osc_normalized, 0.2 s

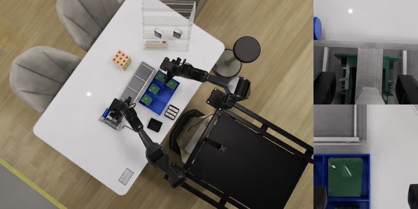R 419 -218 163, 47 1 -88, 5 -100 2, 69. L 546 118 73, 49 2 -87, 2 -100 -1, 50. Camera 326 31 1187, 3 -4 -100, -83 -56 0

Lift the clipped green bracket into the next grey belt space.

[0.000, 0.000, 0.000, 0.000, 0.000, 0.000, -0.55, 0.000, 0.001, -0.017, -0.002, -0.001, 0.008, 0.21]
